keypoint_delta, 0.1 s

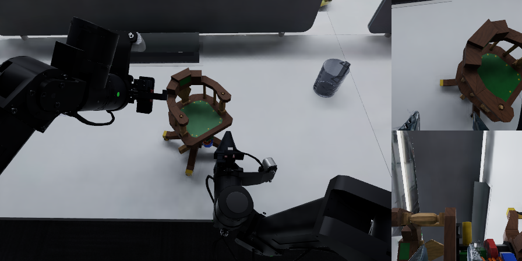R 57 553 327, 6 1 100, 2 100 -1, 35. L -122 414 355, 25 75 61, 96 -11 -25, 42. Camera 707, -2 84 54, 100 3 0

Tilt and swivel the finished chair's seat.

R542500509419492490420501492 L500500500504499499496500501
